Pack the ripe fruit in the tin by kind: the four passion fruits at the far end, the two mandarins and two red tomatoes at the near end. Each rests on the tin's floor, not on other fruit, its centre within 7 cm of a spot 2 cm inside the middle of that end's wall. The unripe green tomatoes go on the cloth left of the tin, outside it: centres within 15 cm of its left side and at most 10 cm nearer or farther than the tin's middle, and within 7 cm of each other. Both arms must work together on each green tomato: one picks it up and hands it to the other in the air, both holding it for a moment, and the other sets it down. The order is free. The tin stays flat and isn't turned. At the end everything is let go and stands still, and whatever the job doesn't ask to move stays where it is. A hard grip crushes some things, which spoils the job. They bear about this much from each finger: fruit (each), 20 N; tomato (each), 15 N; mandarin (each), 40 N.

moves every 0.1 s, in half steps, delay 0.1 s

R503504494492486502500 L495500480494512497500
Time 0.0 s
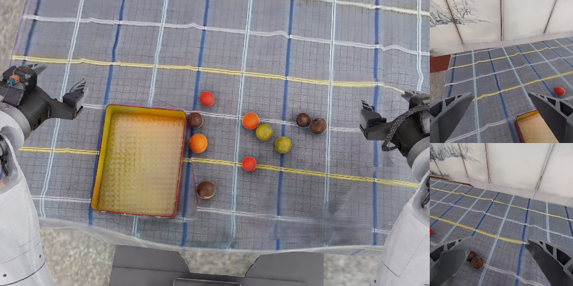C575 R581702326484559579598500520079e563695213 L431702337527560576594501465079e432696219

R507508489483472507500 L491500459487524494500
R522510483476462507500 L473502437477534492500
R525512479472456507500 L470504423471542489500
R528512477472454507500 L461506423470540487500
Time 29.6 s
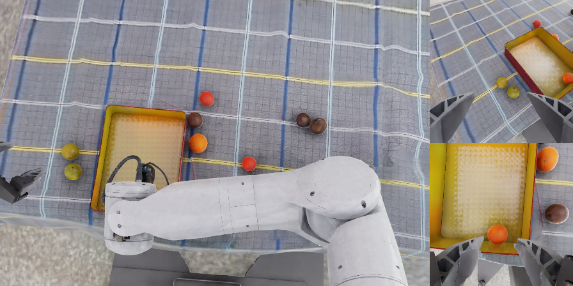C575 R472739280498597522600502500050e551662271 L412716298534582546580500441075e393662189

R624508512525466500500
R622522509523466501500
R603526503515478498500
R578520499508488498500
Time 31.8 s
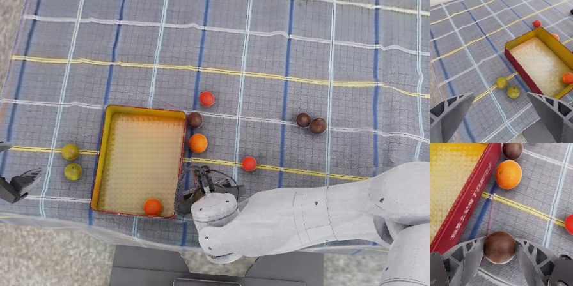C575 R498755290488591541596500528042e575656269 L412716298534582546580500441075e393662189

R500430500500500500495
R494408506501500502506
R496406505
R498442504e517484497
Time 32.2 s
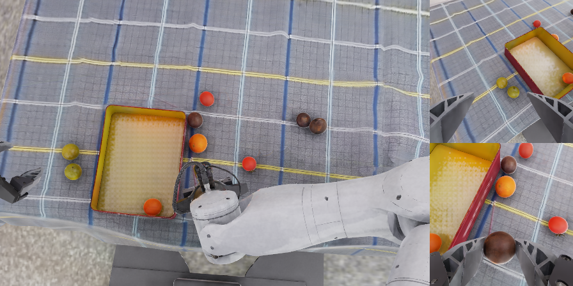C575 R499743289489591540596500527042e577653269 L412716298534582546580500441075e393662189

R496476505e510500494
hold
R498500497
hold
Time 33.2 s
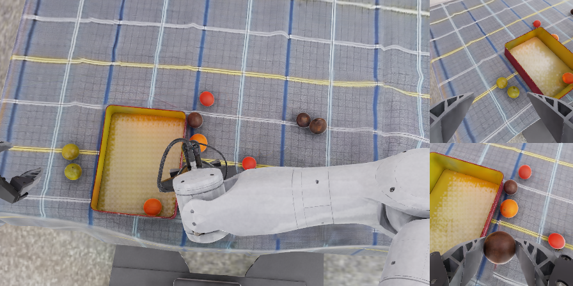C575 R489736303493591541598499517042e568652273 L412716298534582546580500441075e393662189

R421484605501528502500
R432498594500526500500
R437508584500522500500
R456548557500518500500
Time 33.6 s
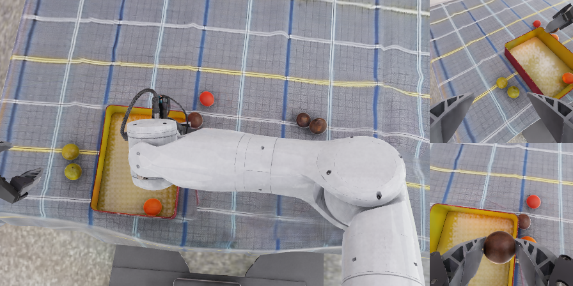C575 R475735322500591542600500500042e549654275 L412716298534582546580500441075e393662189

R471580537500518500500
R491586512499510498500
R498572501
R502550499
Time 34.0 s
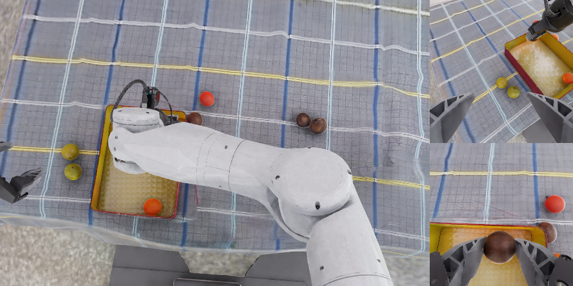C575 R471748327503591542600500493042e537659273 L412716298534582546580500441075e393662189

R502536499e487526482
R500518500500502500514e493520488
R500512496498502501510
R497504499500500500505
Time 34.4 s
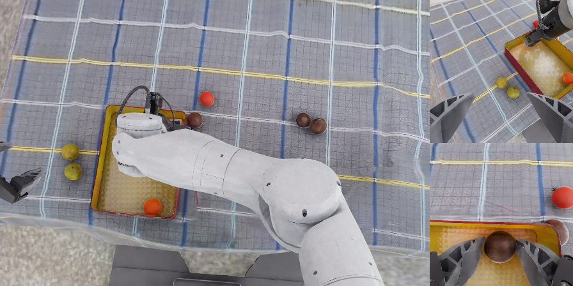C575 R472754326503591542600500493049e535663270 L412716298534582546580500441075e393662189

hold
hold
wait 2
R500474500
R500446500
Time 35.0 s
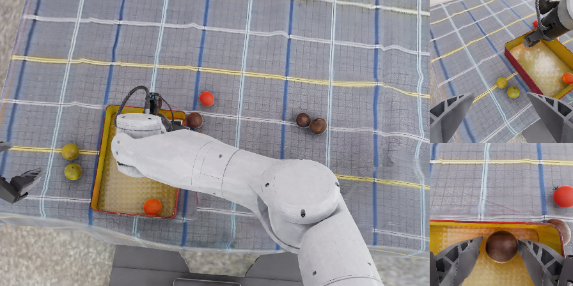C575 R472754326504591541600499492052e537662271 L412716298534582546580500441075e393662189

R507424501502484503507
R517420497505466504507
R538440490505452501505
R544460484505444501500e612476503
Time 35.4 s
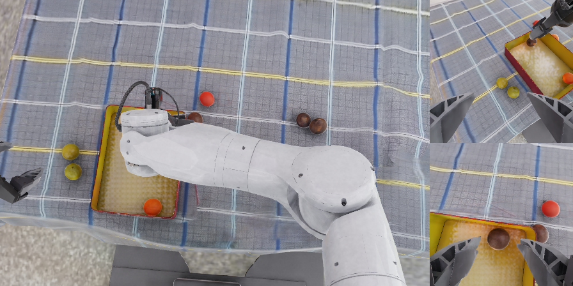C575 R474740324493590543599501514058e550657274 L412716298534582546580500441075e393662189

R555486480504442502500e609482493
R552496478502444503500
R553502479504446500500
R549502481504446500500
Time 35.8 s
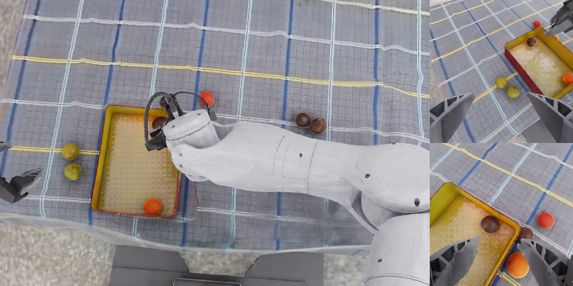C575 R482738321476589539587502550059e567652273 L412716298534582546580500441075e393662189

R549504481503450501500
R551504485503454501500e558474481
R552504482504454500500e554476481
R553506479503458501500
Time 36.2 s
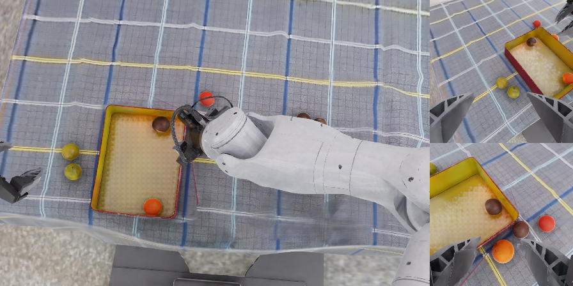C575 R491740316461587529562501578059e579646271 L412716298534582546580500441075e393662189

R549504481503466501500
R547504485503472501500
R527502491502486499500
R512498500
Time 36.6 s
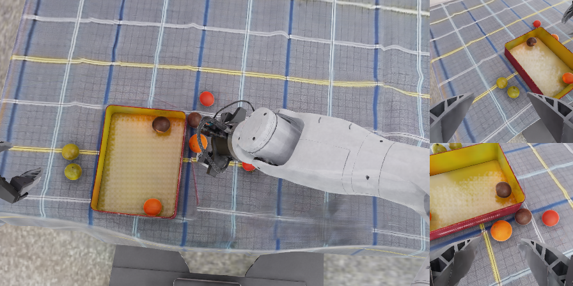C575 R499741312455587521542500591059e586641269 L412716298534582546580500441075e393662189

R497496499
R497496499
hold
hold
hold
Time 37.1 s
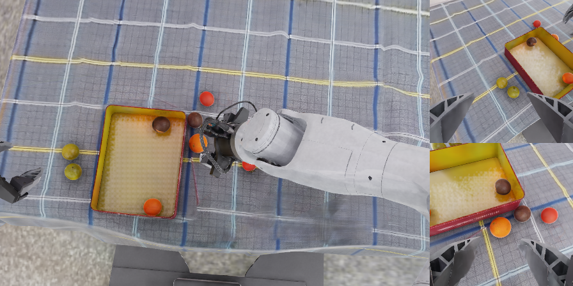C575 R500741312455587521542500591059e586641269 L412716298534582546580500441075e393662189

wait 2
R486524508
R473548513
R467564512
R469566511
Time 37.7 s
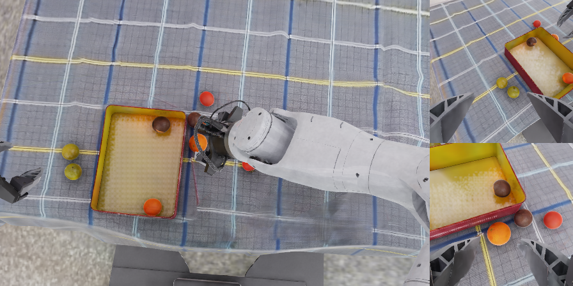C575 R495747315455587521542499591059e581645270 L412716298534582546580500441075e393662189

R479550507498500501495
R487536505498500501495e478532498
R495520503500500500492e493522495
R497510499500500500492
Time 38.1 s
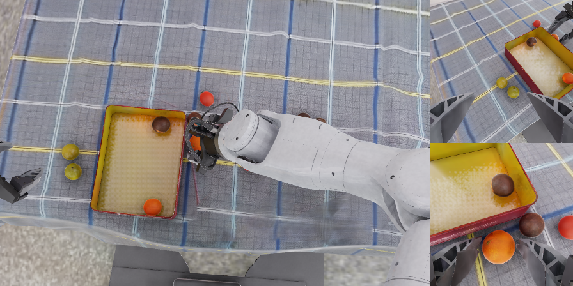C575 R492754316454587521541500591054e576650271 L412716298534582546580500441075e393662189

R500504500500500500492
R501502502500500500492
R503502501500500500492
R503502501500500500492
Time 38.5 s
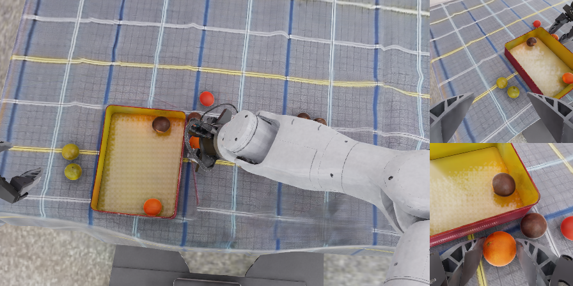C575 R492755316454587521541500591041e575651271 L412716298534582546580500441075e393662189

R500502500500500500492
R500502500500500500492
R500466500500500500492
R500428500500500500492
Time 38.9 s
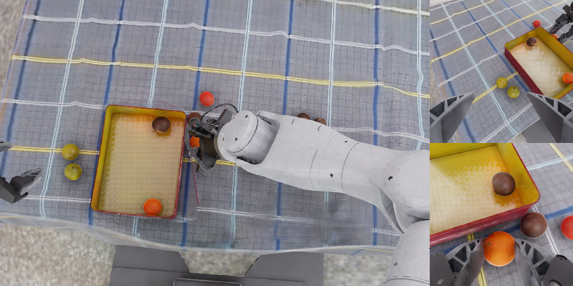C575 R492754315455587520541500591036e577649271 L412716298534582546580500441075e393662189

R499404505501500502495
R497404506503500501495
R498442504503500501506e521484493
R497476502e510502494
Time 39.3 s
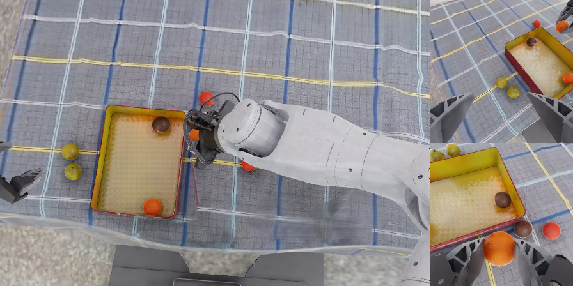C575 R492739316455587521542500591036e581643271 L412716298534582546580500441075e393662189

R500498496
R499500494
R498498497
hold
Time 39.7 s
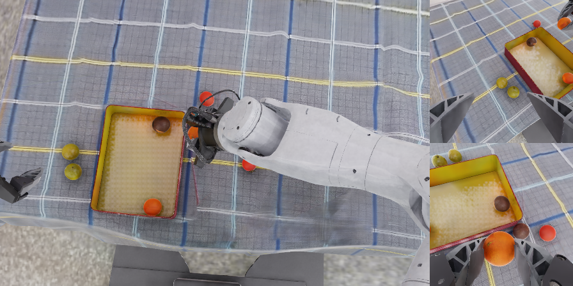C575 R492737316454586521542500591036e582643270 L412716298534582546580500441075e393662189

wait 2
R480498481499488498500
R459494464499476498500
R436490449501458497500
R430490441502444496500
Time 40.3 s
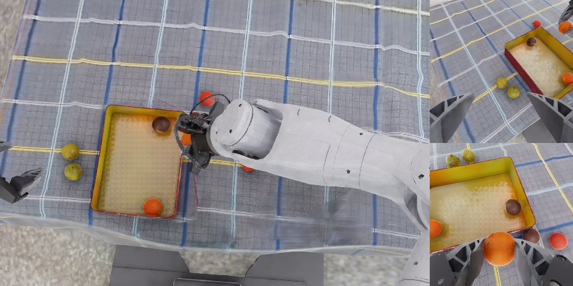C575 R485737309453587512526500597036e577642273 L412716298534582546580500441075e393662189

R430490446502440496500
R439492454504442495500e437484527
R444492458504440495500e432488522
R443492456502440496500
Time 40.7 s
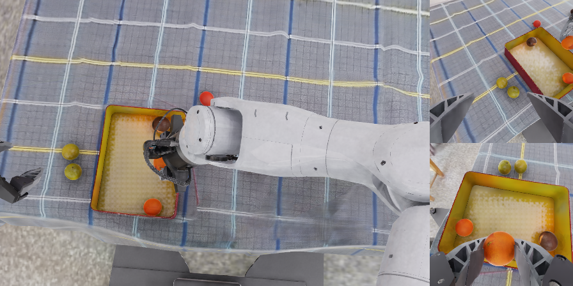C575 R472735297454588492482499598036e565638278 L412716298534582546580500441075e393662189

R442492459504440495500
R441494457504440495500
R439504457502442496500
R438514455503442494500e399516496
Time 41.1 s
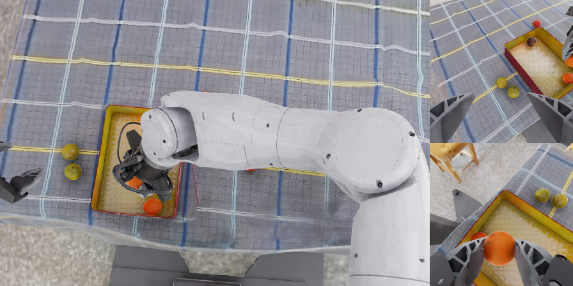C575 R460734287463589474441499581036e547637280 L412716298534582546580500441075e393662189

R451548463503444494500e401544483
R459578468501450497500
R481586483499474498500
R492576493499492498500
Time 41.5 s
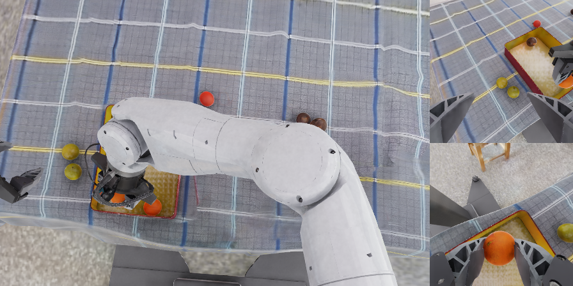C575 R452746280475590465418500557036e531644277 L412716298534582546580500441075e393662189

R501554502
R500538500e493540483
R500520500500500500514e502530487
R495510496498502501514
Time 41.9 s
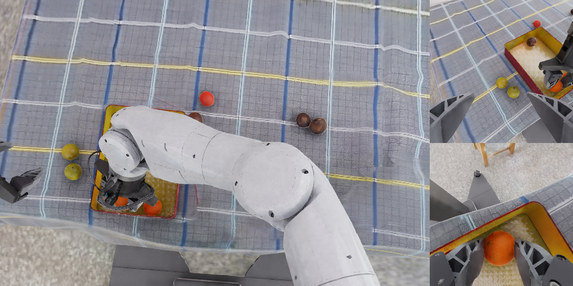C575 R453754280477591465417500556040e527651274 L412716298534582546580500441075e393662189

R498504501500500500509
hold
hold
hold
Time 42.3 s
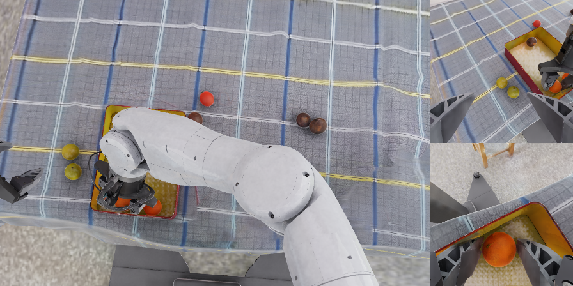C575 R453754281477591465418500557048e527652273 L412716298534582546580500441075e393662189

hold
R500472500
R500444500
R520416511501510502507
R543406519501520502507
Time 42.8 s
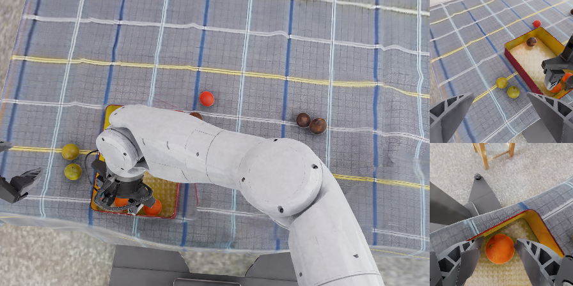C575 R453746280476591465419501559051e535648276 L412716298534582546580500441075e393662189

R586436538502532503500e639470522
R615470545502540503500e660494501
R633494544498552504500
R630500539499556505500
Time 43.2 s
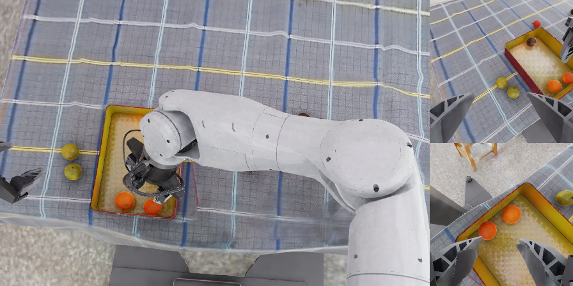C575 R471737288467591473435499576055e557643278 L412716298534582546580500441075e393662189

R629502541499558505500
R628504540498560504500
R624504540498560504500e618520421
R622504536499560503500e606522415
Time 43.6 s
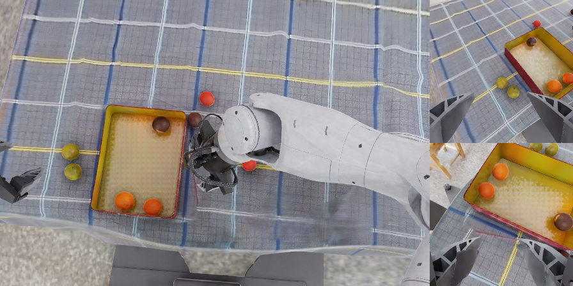C575 R497738298457589489472498596055e584643269 L412716298534582546580500441075e393662189

R619504536499562505500
R618504534499560505500
R626506539499562503500
R627504541499562503500
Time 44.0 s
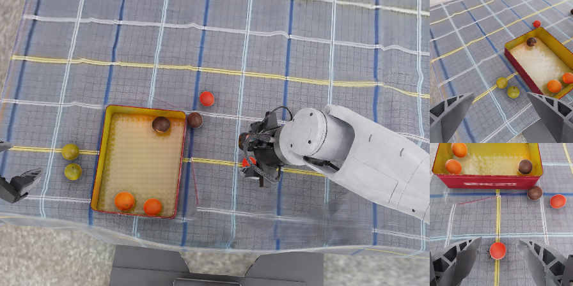C575 R524739307454588512522498598055e602645251 L412716298534582546580500441075e393662189

R629504541499558503500
R634506541499554503500e533506433
R638508544499550503500e526508444
R637510542499546503500
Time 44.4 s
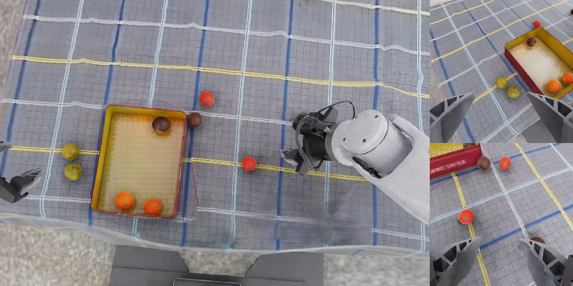C575 R550740316459587529557500582055e610645239 L412716298534582546580500441075e393662189

R609508534500532500500
R585504528500522500500
R542500513500510500500
R518500504
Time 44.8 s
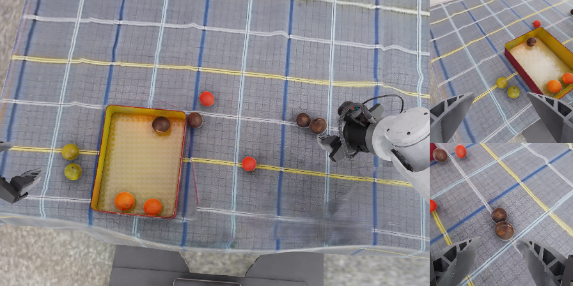C575 R566741321464587535569500572055e611645235 L412716298534582546580500441075e393662189

hold
hold
R490524510
R480548521
R472562523
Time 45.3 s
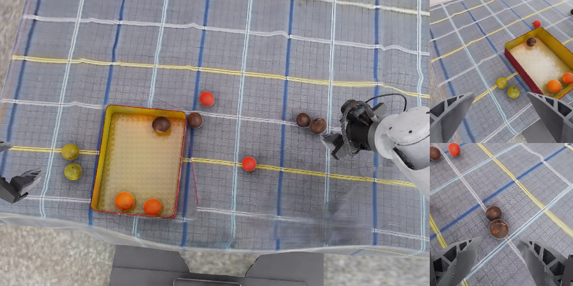C575 R566743323464586536570500571055e610646237 L412716298534582546580500441075e393662189

R475564521
R483548514499500498495
R487534510499500498495
R494516506500500500492
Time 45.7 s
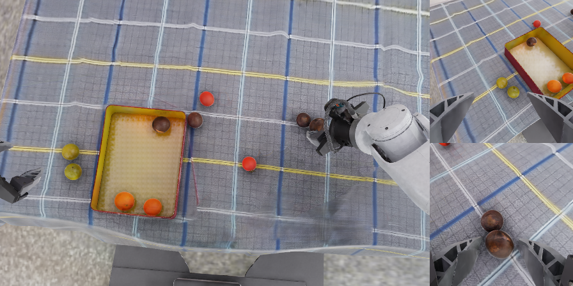C575 R562754327465587535570500571051e605652243 L412716298534582546580500441075e393662189

R498506501500500500492
R502502499500500500492
R502502499500500500492
R502502499500500500492
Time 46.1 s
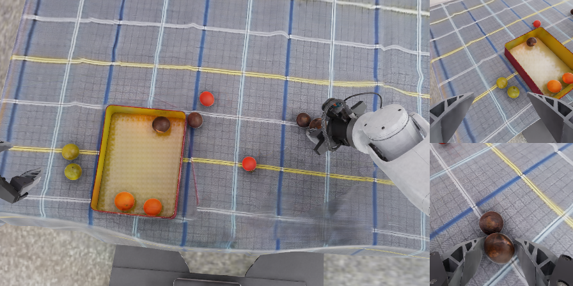C575 R561755328464586535570500571040e604653244 L412716298534582546580500441075e393662189

R502502499500500500492
R501466497500500500495
R501430497500500500495
R497406506501500502506
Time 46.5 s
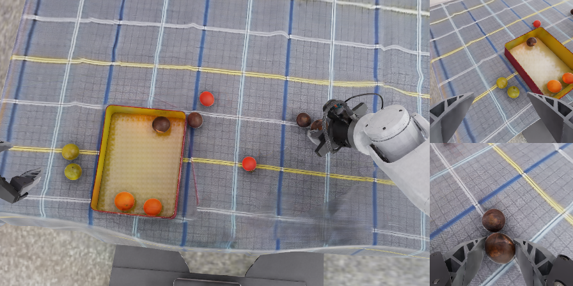C575 R562750326465587534570500571040e606651242 L412716298534582546580500441075e393662189

R494402510e523474475
R495438507e512490481
R496476505
R498500497
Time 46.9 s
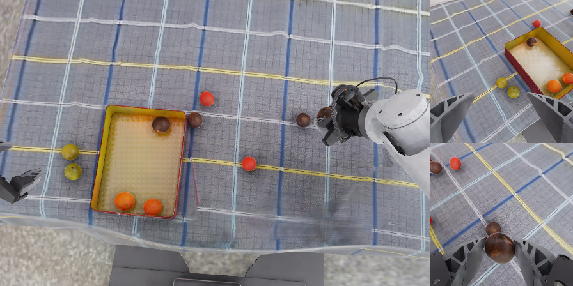C575 R562738328464587535570500571040e609647239 L412716298534582546580500441075e393662189

hold
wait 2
R468498500500502500500
R440498500500504500500
R393496499501506502500
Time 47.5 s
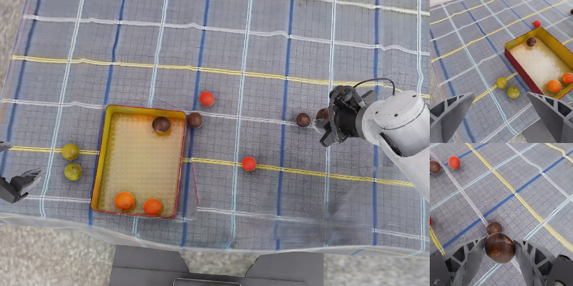C575 R559738328466587536572500570040e608648240 L412716298534582546580500441075e393662189

R368496499501512502500
R355496495499512503500
R364498495499512503500
R371498495499514503500e439568526
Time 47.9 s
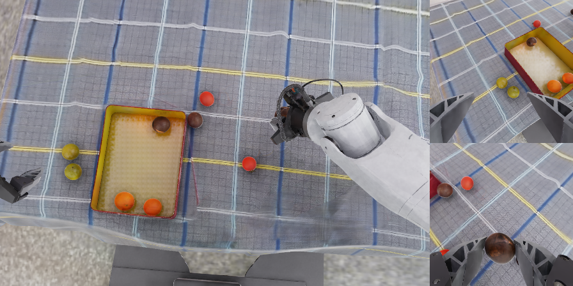C575 R536737328471587539578499562040e601657245 L412716298534582546580500441075e393662189

R373498496499514503500e429568524
R373498494500514504500
R373498496500516504500
R368500495498518504500
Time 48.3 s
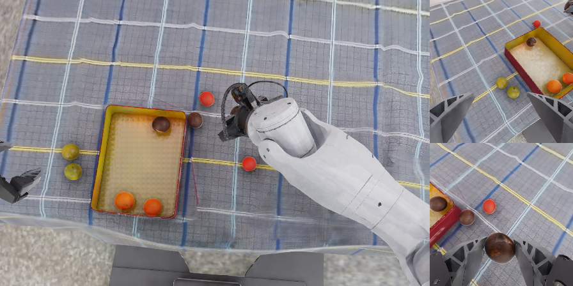C575 R509736328476587544586498551040e584670251 L412716298534582546580500441075e393662189

R362500496498520504500
R352498494499520503500e372532534
R350500495499520503500e365516533
R351500497500516500500
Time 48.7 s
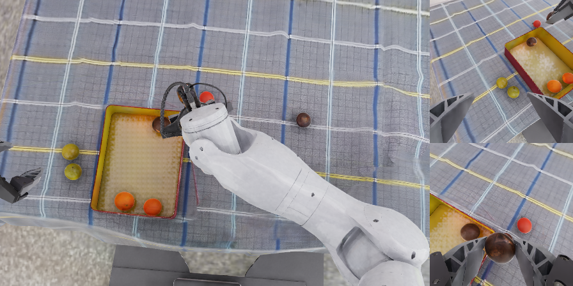C575 R486737328481587546592500538040e563678255 L412716298534582546580500441075e393662189

R351500497498516501500
R377530499498514501500
R405558499500510500500
R455576498499506498500
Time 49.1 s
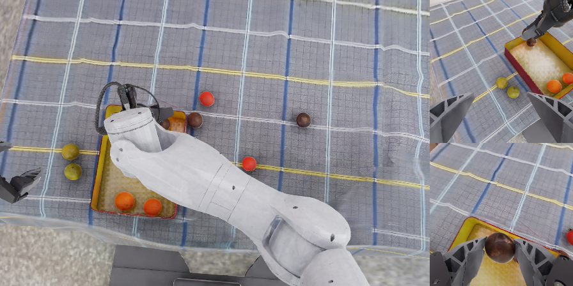C575 R457742328486586548596501527040e536677258 L412716298534582546580500441075e393662189

R483572498
R503554501
R503536498
R499518498499500498514
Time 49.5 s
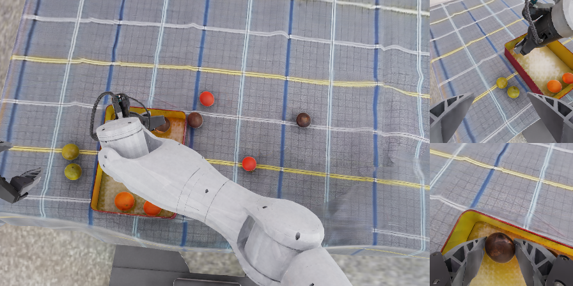C575 R455752328486587548596501526040e528676257 L412716298534582546580500441075e393662189

R501510497499500498509
R497504499500500500505
hold
hold
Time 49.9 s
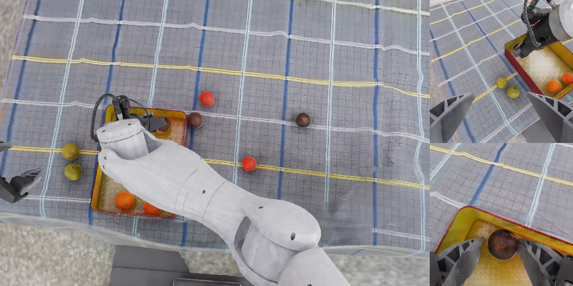C575 R455754328487587548597500526049e527676257 L412716298534582546580500441075e393662189

hold
hold
R500474500
R500450500
R507414505500498500500
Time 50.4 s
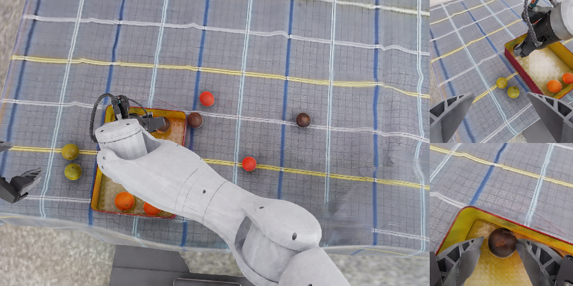C575 R455752327487587548597500526049e529676257 L412716298534582546580500441075e393662189

R520390507498494501500
R560418521498490501500
R600460530498488501500
R632500533496490498500
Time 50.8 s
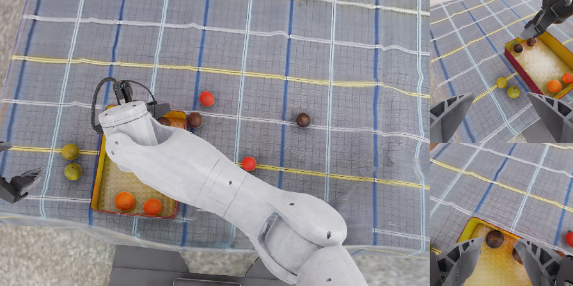C575 R463736328485588545595500532049e539676259 L412716298534582546580500441075e393662189

R632510533495488499500
R628516531494488497500
R627516533497490495500
R601512528499494498500
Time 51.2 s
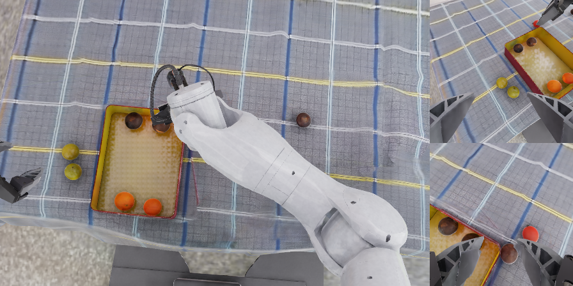C575 R491740335482590539591501541049e561674261 L412716298534582546580500441075e393662189

R577508518499498498500e561462511
R540502510e535470512
R517496509
R499496503
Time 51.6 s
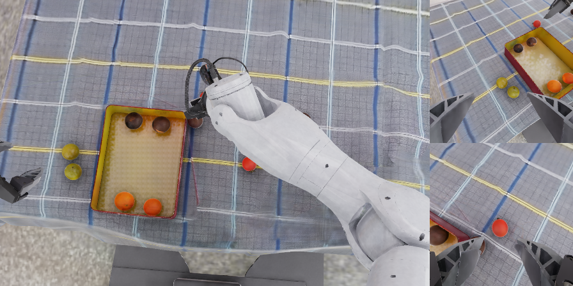C575 R501741337483591538591500542049e570670262 L412716298534582546580500441075e393662189

hold
R498496501
R498496501
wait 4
R494526510
R490550522
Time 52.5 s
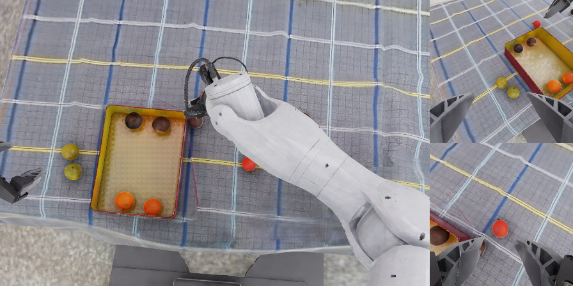C575 R500741338482591538591500542049e569669262 L412716298534582546580500441075e393662189

R491564524
R493562525
R496546518499500498495
R500532512499500498495e476490514
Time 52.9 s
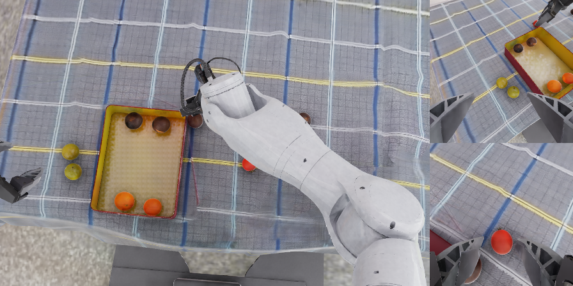C575 R497752342481591538590501543048e562670265 L412716298534582546580500441075e393662189

R499516507499500498492e488490511
R505506504501500497492
R503502501500500500492
R502502499500500500492
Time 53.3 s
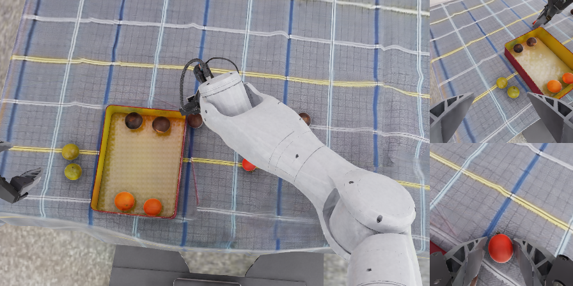C575 R497755343482591538590500543038e559668266 L412716298534582546580500441075e393662189

R502502499500500500492
R503502501500500500492
R502502499500500500492
R502502499500500500492
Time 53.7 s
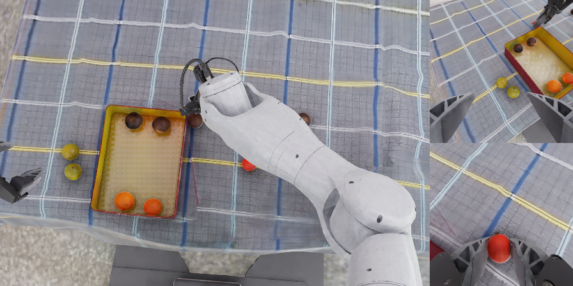C575 R497755343482591538590500543028e560668266 L412716298534582546580500441075e393662189

R502466499500500500492
R500428500500500500495
R496406505501500502495
R495404507503500501506
